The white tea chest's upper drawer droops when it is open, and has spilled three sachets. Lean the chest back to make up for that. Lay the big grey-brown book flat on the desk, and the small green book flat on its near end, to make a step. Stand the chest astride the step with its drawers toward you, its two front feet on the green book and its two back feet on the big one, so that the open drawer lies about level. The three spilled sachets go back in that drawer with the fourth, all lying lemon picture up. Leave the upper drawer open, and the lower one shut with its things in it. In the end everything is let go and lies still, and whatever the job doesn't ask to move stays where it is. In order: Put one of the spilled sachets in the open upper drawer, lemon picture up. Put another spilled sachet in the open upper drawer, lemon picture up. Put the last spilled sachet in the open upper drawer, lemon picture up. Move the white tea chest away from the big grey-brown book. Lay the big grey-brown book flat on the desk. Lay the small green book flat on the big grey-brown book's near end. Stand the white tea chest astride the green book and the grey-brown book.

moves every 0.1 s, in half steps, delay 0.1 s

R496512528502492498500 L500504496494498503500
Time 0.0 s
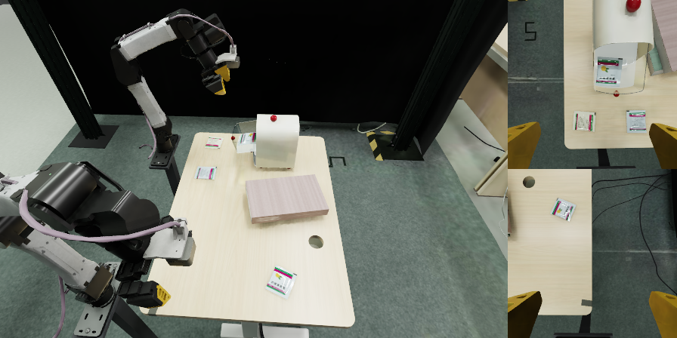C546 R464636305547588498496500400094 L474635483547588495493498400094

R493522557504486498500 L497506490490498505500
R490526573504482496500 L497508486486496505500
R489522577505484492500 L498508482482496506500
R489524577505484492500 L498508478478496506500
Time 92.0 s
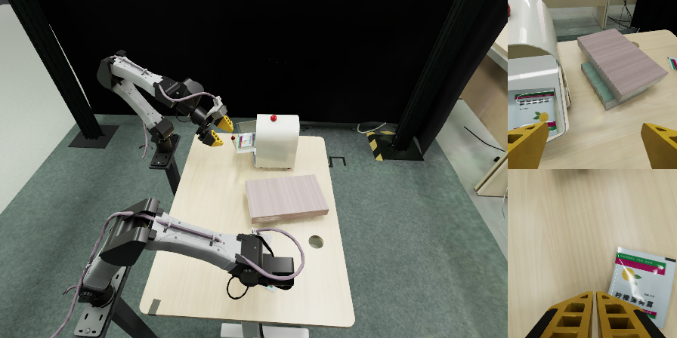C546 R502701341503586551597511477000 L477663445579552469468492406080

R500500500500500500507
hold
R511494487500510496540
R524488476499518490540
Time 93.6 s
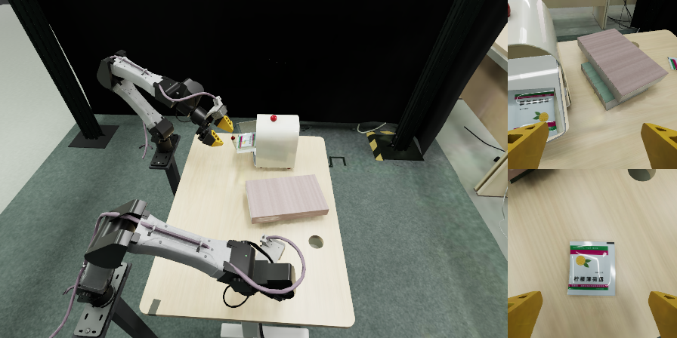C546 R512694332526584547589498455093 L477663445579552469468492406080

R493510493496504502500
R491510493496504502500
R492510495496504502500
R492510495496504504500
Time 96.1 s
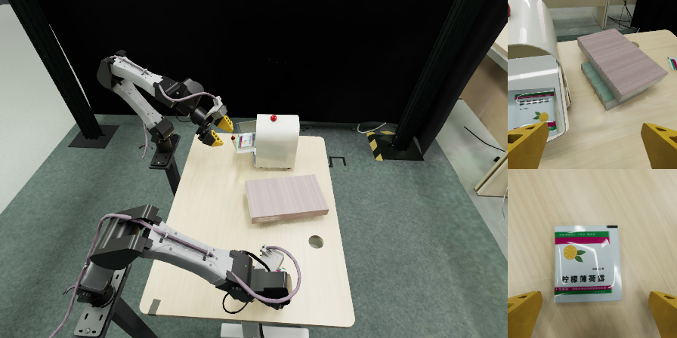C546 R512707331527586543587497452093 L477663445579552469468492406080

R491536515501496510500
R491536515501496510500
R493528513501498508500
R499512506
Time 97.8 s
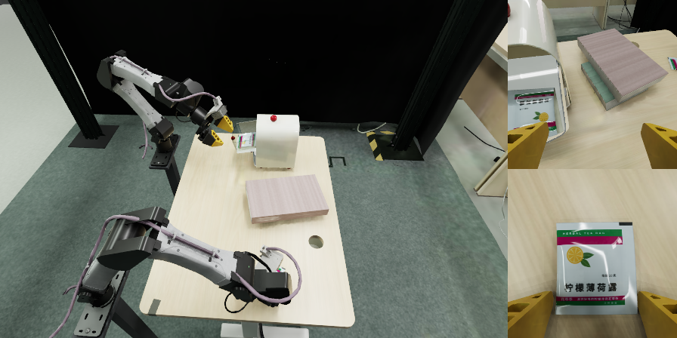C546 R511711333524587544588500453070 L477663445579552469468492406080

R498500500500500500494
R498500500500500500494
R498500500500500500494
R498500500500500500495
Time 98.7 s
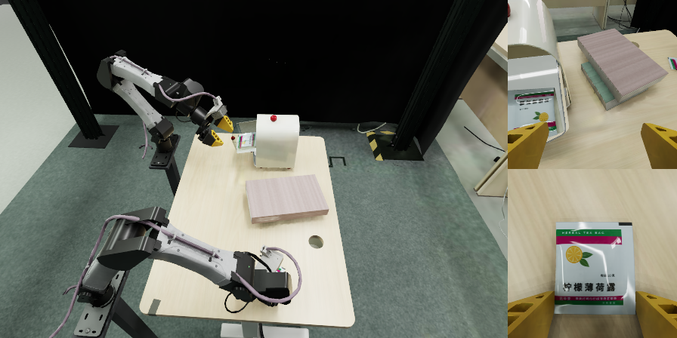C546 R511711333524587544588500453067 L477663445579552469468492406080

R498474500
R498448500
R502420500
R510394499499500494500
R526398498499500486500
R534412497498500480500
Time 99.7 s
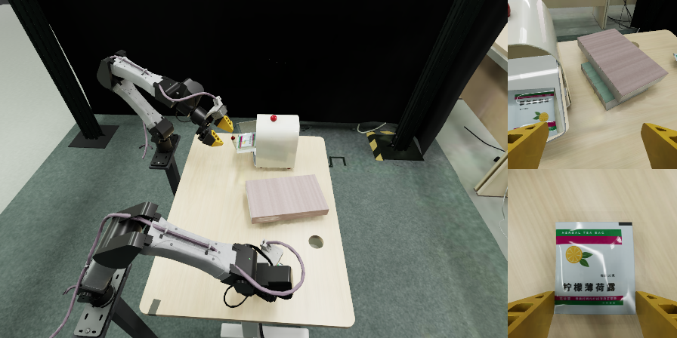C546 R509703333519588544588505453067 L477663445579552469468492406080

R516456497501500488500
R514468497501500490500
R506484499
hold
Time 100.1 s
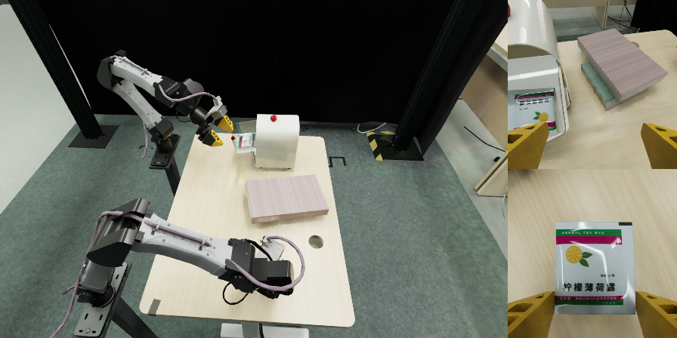C546 R511698333523587543588500453067 L477663445579552469468492406080

hold
hold
R480494520504488500500 L490502481500510498514
R457486540506476499500 L479506462500518498514
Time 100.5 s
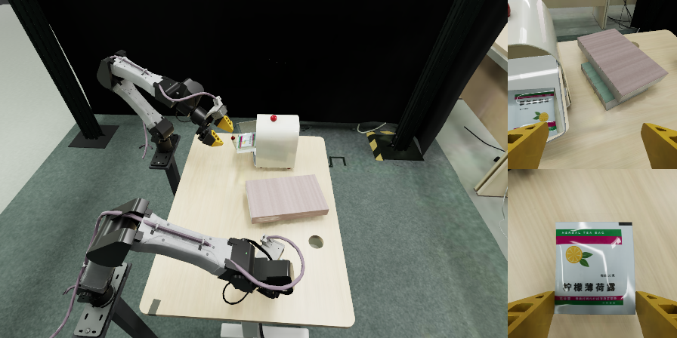C546 R511697333523587544588500453067 L477663445579552468467492406087

R455486540506476501500 L479506464500518498507
R440488553510470503500 L474512460500520496500
R431496558510466505500 L468516455500524496500
R432502554510468505500 L466522457502522498500
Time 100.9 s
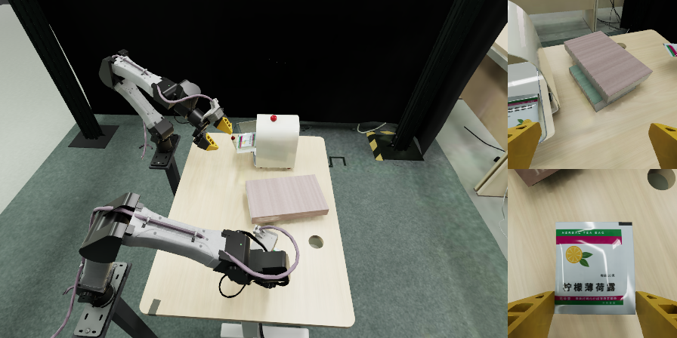C546 R505693339519585549593500464067 L474662437577549459457493410093

R431496558510464503500 L466526455502524500500
R425494561510462503500 L464526451500526498500
R430496554510466503500 L466526459502522500500
R431494558512464503500 L464530457502524502500
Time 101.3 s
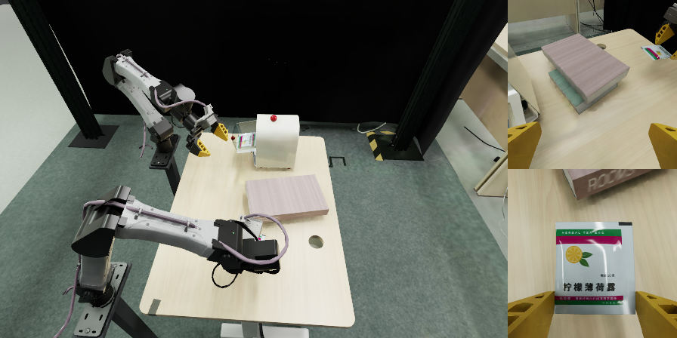C546 R497689348511583555598500481067 L470663429572547450446494416093

R425494559512462505500 L464528451502526500500
R430498552510466505500 L466530457502524500500
R431496556510466503500 L464534457504526502500
R425494557512464505500 L464534453504528502500
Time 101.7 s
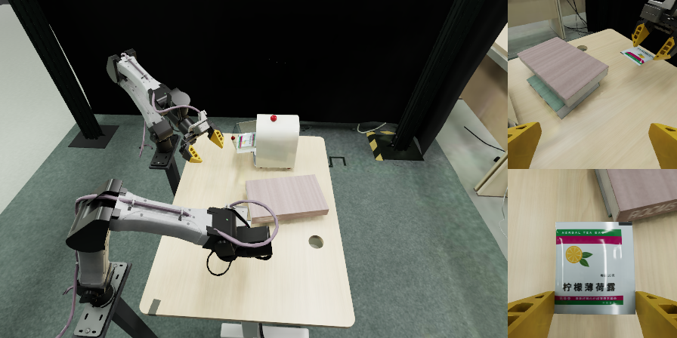C546 R489686356502580559600500497067 L465663421567545441436495423093

R430496550510468505500 L466532457504526502500
R430496552510466505500 L462536455504526502500
R424494555510464505500 L460534451504528500500
R430496548510468505500 L464534459504524502500
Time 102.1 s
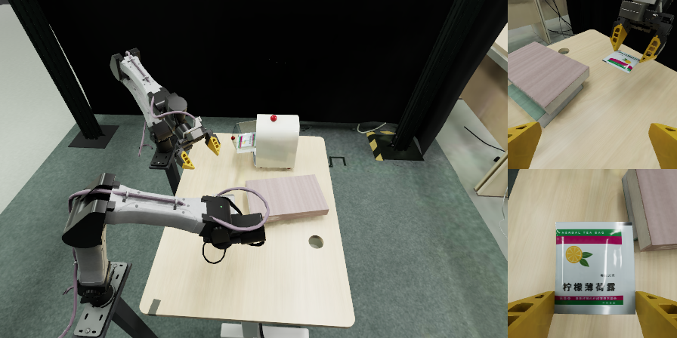C546 R479683365491578562599501514067 L461664412559543432426496433093

R430494550512468505500 L464536459504524502500
R432496546510468505500 L465534461504524500500
R432498544511470507500 L463534461504524500500
R448502531509478507500 L472534476506518501500
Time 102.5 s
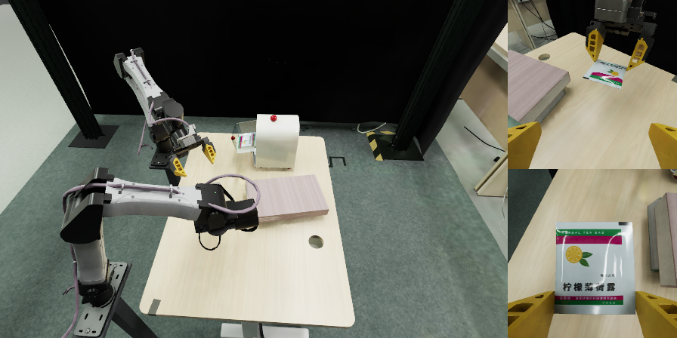C546 R471680373481575563595499530067 L457666405552542425418498442093

R454504524507482507500 L474532482506516503500
R458504522505484508500 L479528484504514502500
R456504524505482508500 L478524482502514502500
R462502519504484506500 L479522484504514502500
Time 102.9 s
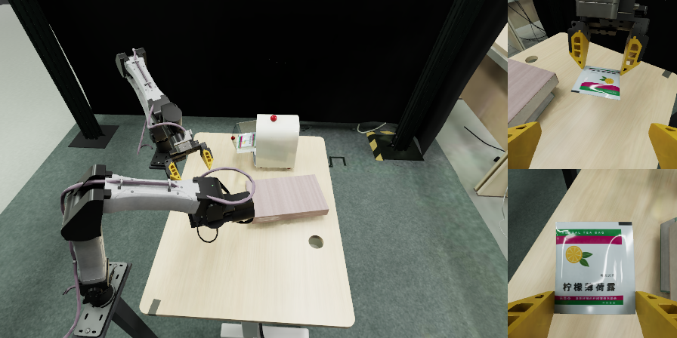C546 R466679377475574563593499537067 L455667401547542423415499447093

R467502517504488506500 L481524488504512502500
R471502515504490506500 L483520489502512502500
R471502515504490506500 L483516489502510502500
R469502515504488506500 L483518489502510502500
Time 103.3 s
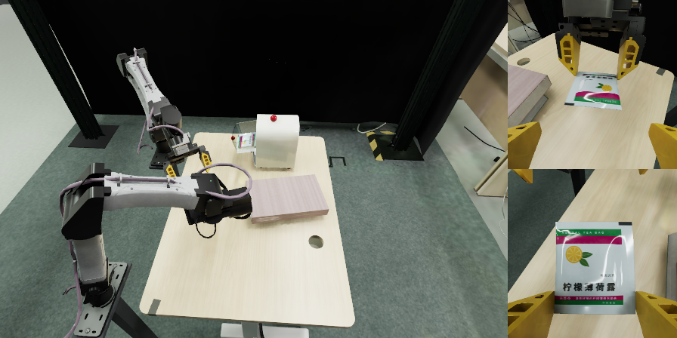C546 R464678379473573563591498542067 L453668399544543421413499451093

R471502513503490506500 L483516489502510502500
R477504510503492506500 L487514493502508502500
R482504506502494504500 L490512497502506502500
R484504503503496506500 L492510499
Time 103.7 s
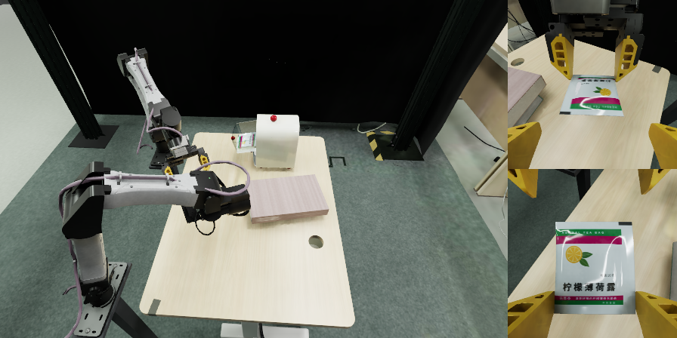C546 R462678381470572563589498545067 L452669398542543420412499453093

R484504503501496506500 L492510499
R484504503501498506500 L492510499
R488506503 L494510499
R492506501 L496510500
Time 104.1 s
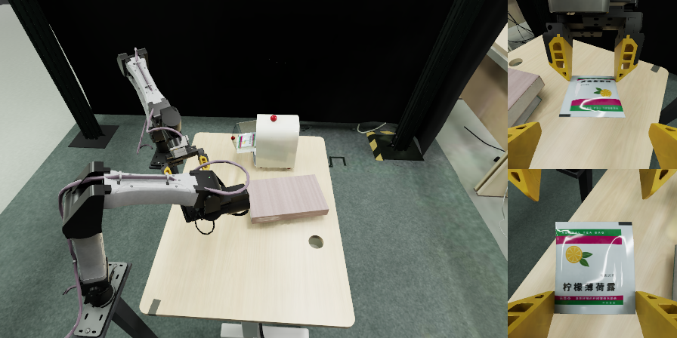C546 R461678381469572563589499545067 L452669398541543420411499454093

R494506499 L496508502
R494506499 L496508502
R496506498 L498508502
R498504500 L498506502
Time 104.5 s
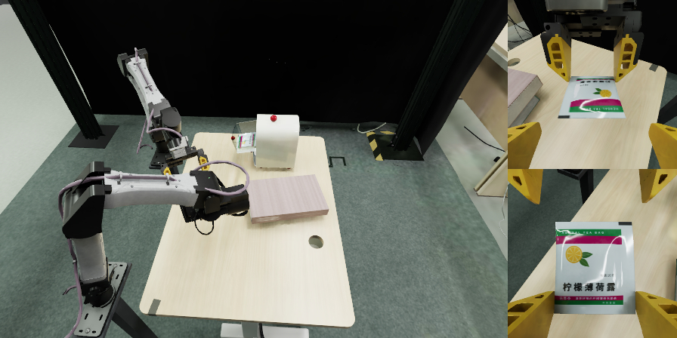C546 R460678381468571563589500546067 L451670398540544420411499455093

hold
hold
hold
hold
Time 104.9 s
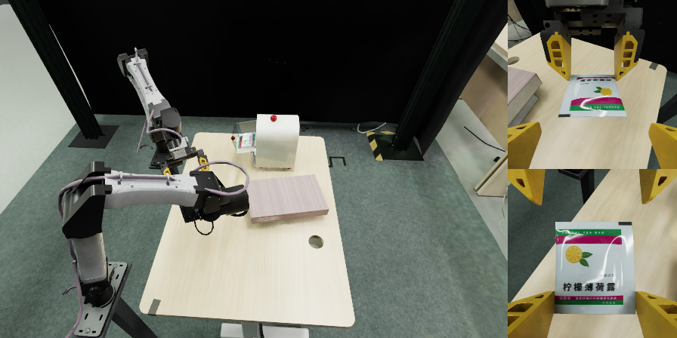C546 R460678381468571563589500546067 L451670398540544420411499455093

L507504489498498500500
L513508483
L514514481498496502500
L515510483
L513506485498494502500
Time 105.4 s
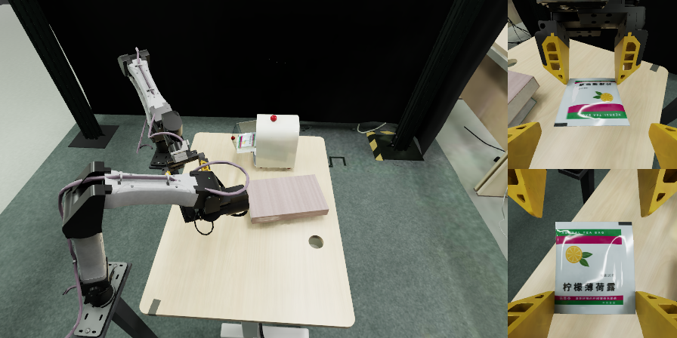C546 R460678381468571563589500546067 L452672394540543419410499456093

L513504485498494502500
L515500485496494502500
L517498485496492500500
L515494487496494500500
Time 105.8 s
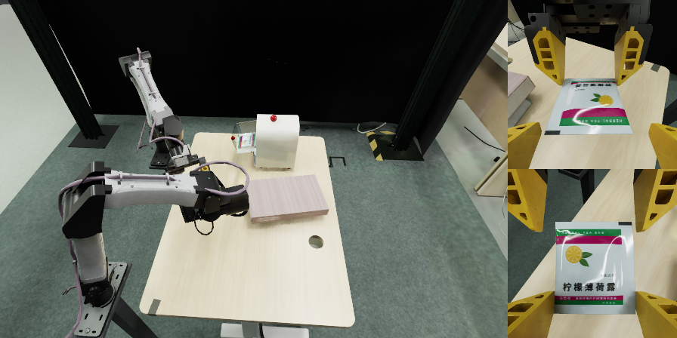C546 R460678381468571563589500546067 L453674392540543419411498455093

L513490491498494500500
L513486493498494500500
L511484493496494500500
L511482493496494500500
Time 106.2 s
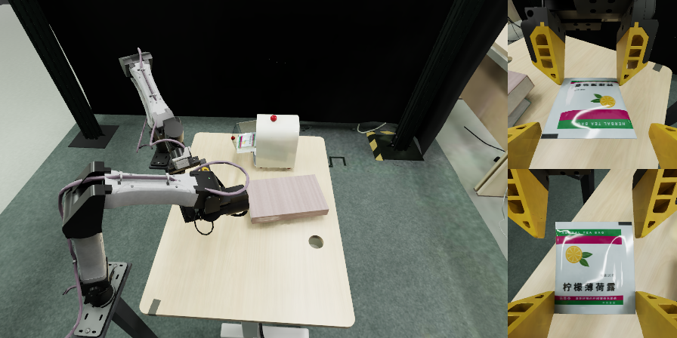C546 R460678381468571563589500546067 L453675392540543419411498455093

L511482493496496500500
L511482493496496500500
L510484495
L508490497
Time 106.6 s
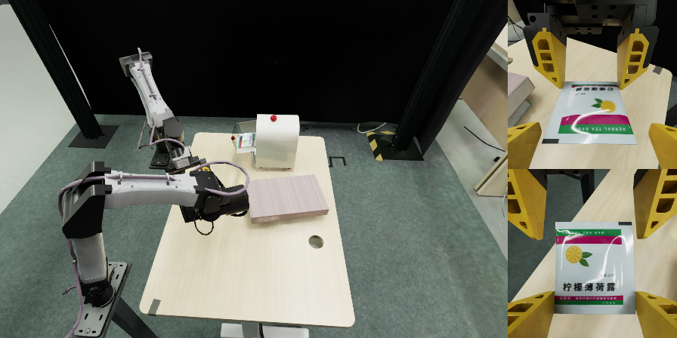C546 R460678381468571563589500546067 L454674391541542419411497454093

L506496499
hold
hold
hold
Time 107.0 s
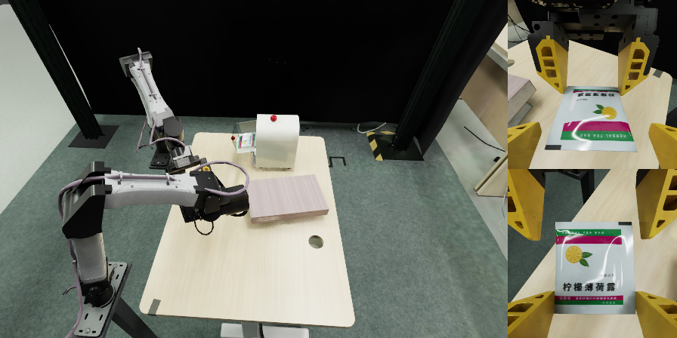C546 R460678381468571563589500546067 L454673391541542419412497453093

hold
L500500500500500500495
L500500500500500500495
L500500500500500500494
L500500500500500498494
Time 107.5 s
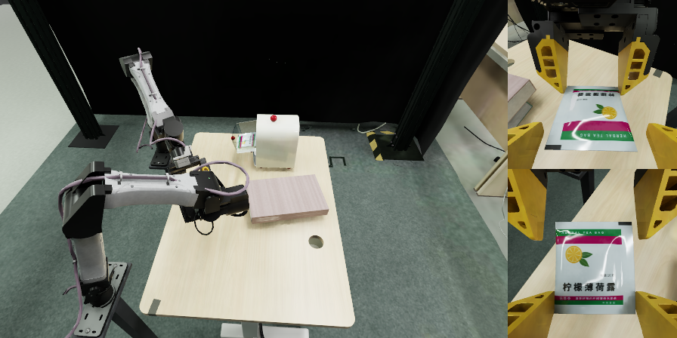C546 R460678381468571563589500546067 L454673391541542419412497453086

L500500500500500500494
L500500500500500500494
L500500500500500500494
L500500500500500500494
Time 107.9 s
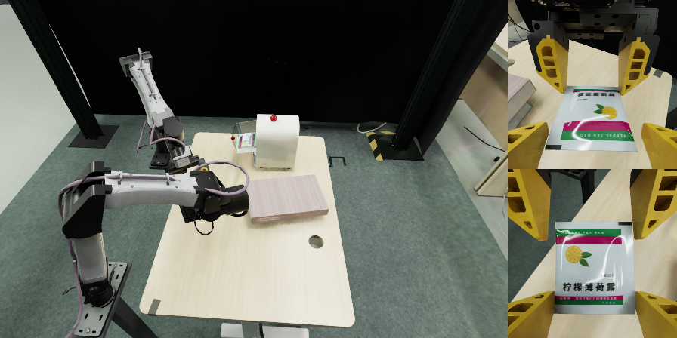C546 R460678381468571563589500546067 L454673391541542419412497453077

L500500500500500500494
L500500500500500500494
L498500500500500500494
L498500500500500500494
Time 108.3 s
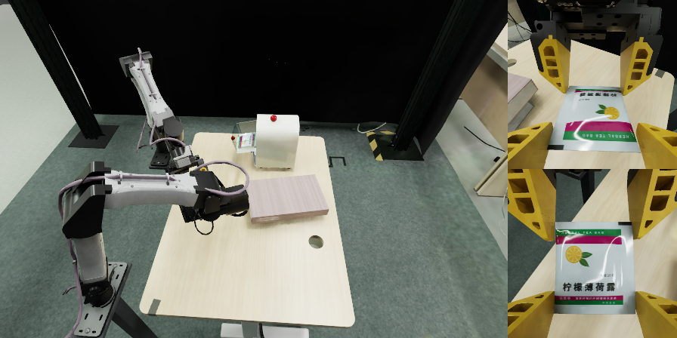C546 R460678381468571563589500546067 L455673391543542420412498452070

L498500500500502500494
L498500500500500500495
L498500500500502500495
L498500500500500500507
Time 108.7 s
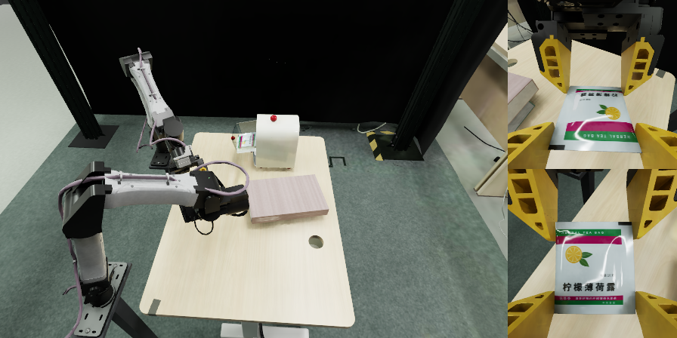C546 R460678381468571562589500546067 L455673391543542420412498452068

hold
hold
hold
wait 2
R500500498500500500526
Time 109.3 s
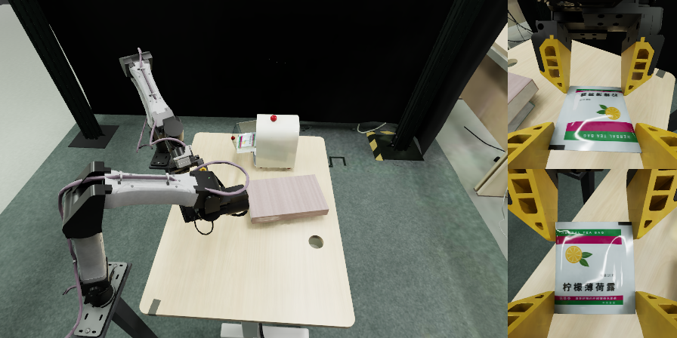C546 R460678381468571562589500546067 L455673391543542420412498452068

R500500498500500500526
R500500500500500500513
hold
hold
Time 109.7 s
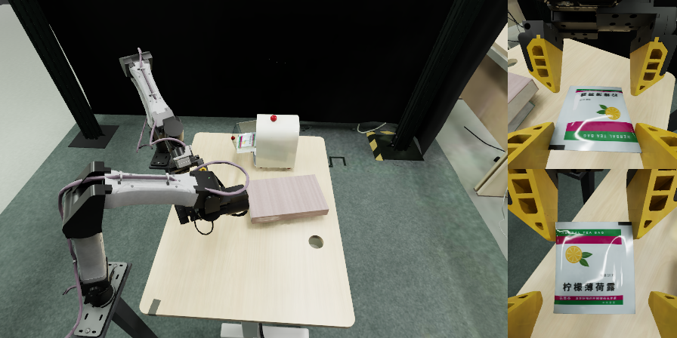C546 R459678381467571562589501546093 L455673391543542420412498452068

hold
R507484485
R516468471
R527452462
R540446454503498490500
R531458461503504490500 L494492519
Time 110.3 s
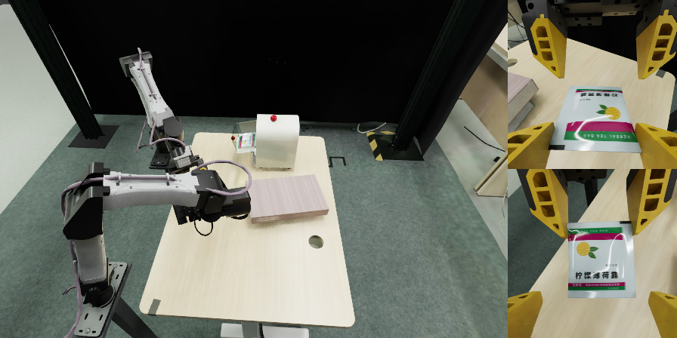C546 R462671375466570563590503544093 L455673391543543420412498452068

R521470468501510490500 L489482537500498500500
R510474471497518494500 L503474560498486498500
R503468470496522496500 L518476575498476500500
R500470474496520496500 L528492564502476502500
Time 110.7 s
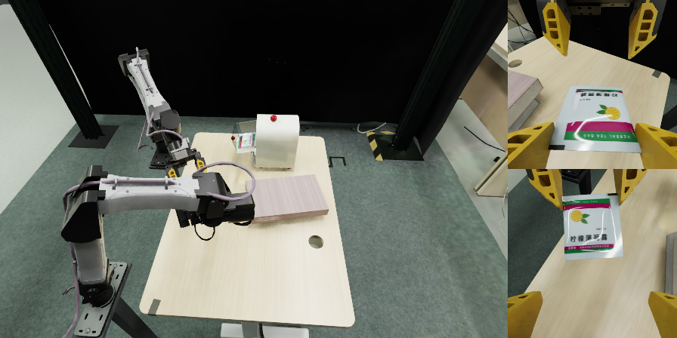C546 R464669372471571564592502539093 L453668398545541421414498449068

R498476474496520500500 L534494567502470502500
R496482474496522502500 L537494575502468502500
R498482472496522500500 L539488579502466500500
R498476472496524498500 L541486581502464500500
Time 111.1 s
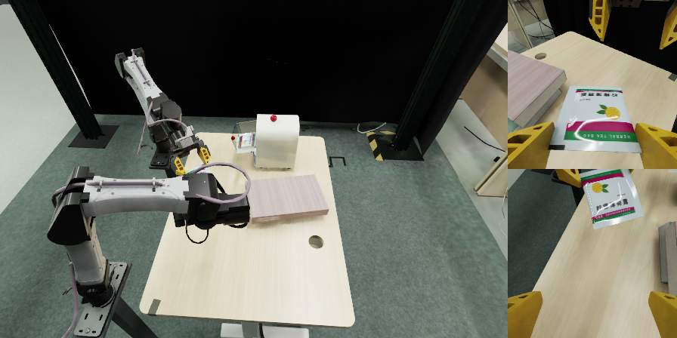C546 R464666368477572566595504530093 L457664409556542428422497437068

R498476472496524498500 L541490583502464502500
R498478474496524500500 L543484577502464500500
R500480474494524503500 L543476577500464498500
R500480472494524503500 L543470579500464498500
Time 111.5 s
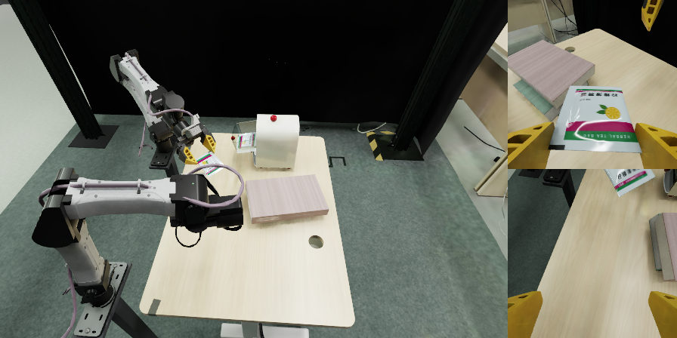C546 R464663365483572567598504519093 L462664421566545440434498425068

R498482472494522501500 L543462575498466496500
R498480472496524500500 L543458575497466494500
R498480472496524500500 L543462579498466496500
R498480474496524500500 L539466575500468496500
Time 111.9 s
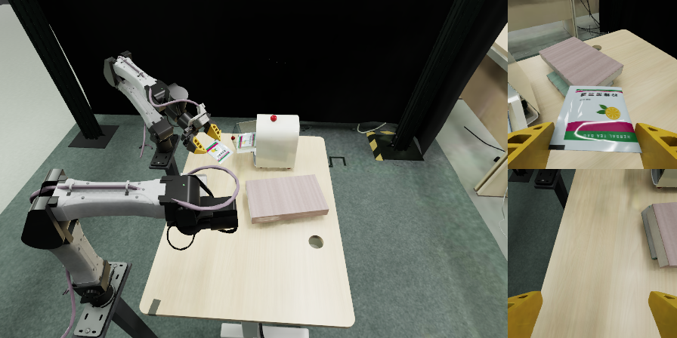C546 R464660361491574567600506507093 L468660436577545455451498413068

R498480472496524500500 L539468575500466496500
R498480472494524501500 L539472579500466496500
R498482472494522501500 L537476575500468496500
R498482474496522500500 L537484577500468496500
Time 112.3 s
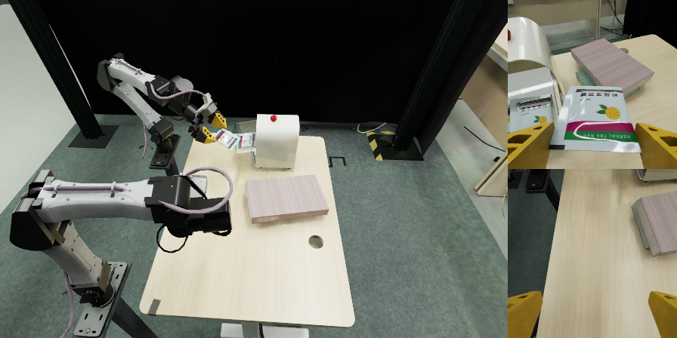C546 R465658358496575567600507498093 L473658446583545468465499406068

R498484474496522500500 L535490575500468496500
R498484474496522500500 L532494574500470498500
R496488480496516500500 L524496550500478498500
R497494486496512500500 L524500540500482498500
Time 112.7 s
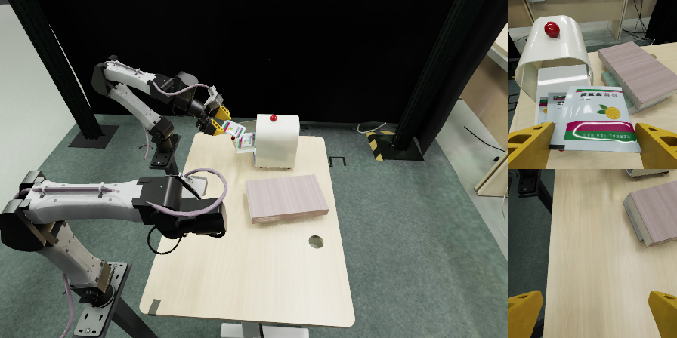C546 R465655355502575566599507489093 L477658457587545481479499402068

R497496490498508500500 L523502538500484498500
R497496492498506498500 L522508540502482498500
R497496492 L517512537502484500500
R497496492 L513516531502488502500
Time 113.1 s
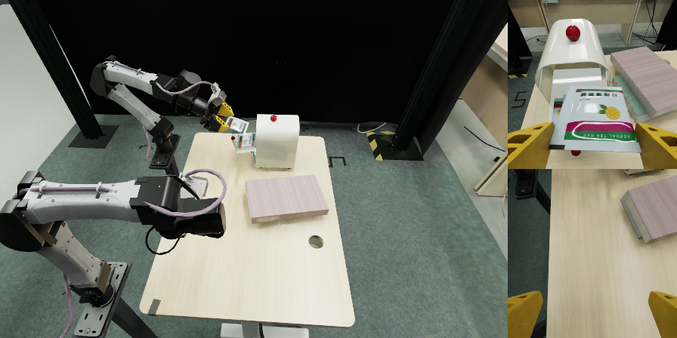C546 R465656355502576565599508487093 L479657461589543487486499401068

R497496494 L513520531502488504500
R498498496 L512520527500488504500
L510522525500490504500
L510522527500488502500
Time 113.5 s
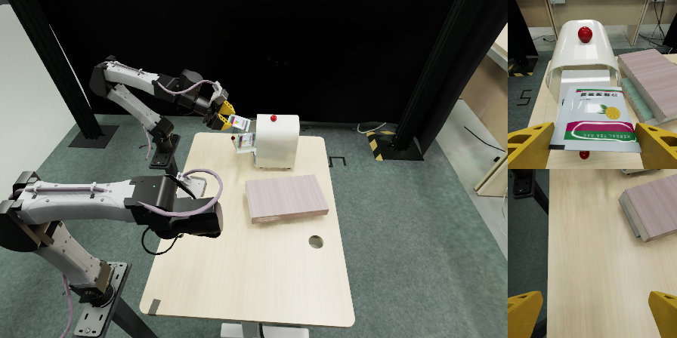C546 R464655354504576565599507486093 L481657464590543490490499401068

L508522523502490502500
L506522518502492504500
L503520516502494504500
L503518514500494504500
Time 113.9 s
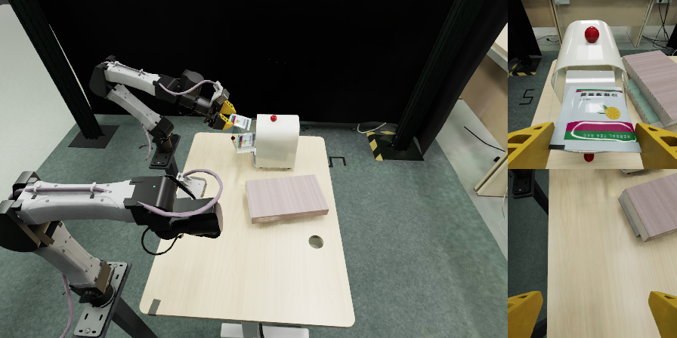C546 R464655354504576565599507486093 L481658466590543492492499400068

L503518514500496504500
L503518512500496504500
L503516508
L502510502
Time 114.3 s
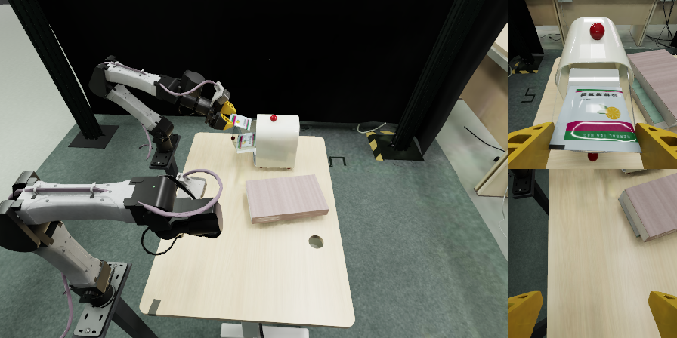C546 R464655354504576565599507486093 L482659467590544494494499400068

L500504502
hold
hold
hold
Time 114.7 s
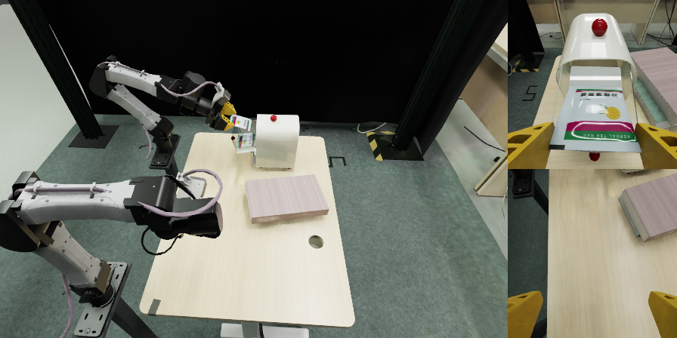C546 R464655354504576565599507486093 L482660468589544495494499400068

hold
L500498500498494498500
L500498502494488497500
L500498500496490496500
L498498498498494498500
L510516497501498506500
L520530494501500510500
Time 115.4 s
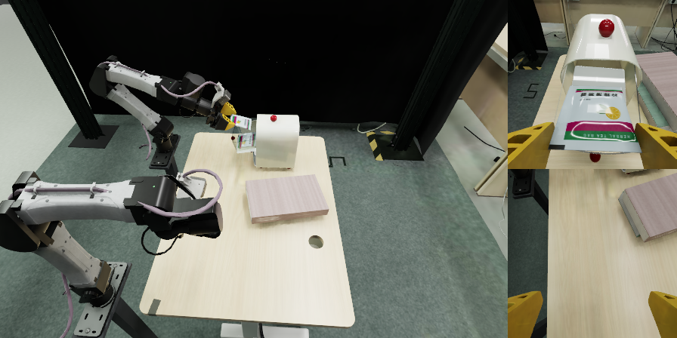C546 R464655354504576565599507486093 L482661468590544498499497400068

L524538494501500512500
L519532492501500512500
L518524494501502510500
L516516495501502506500
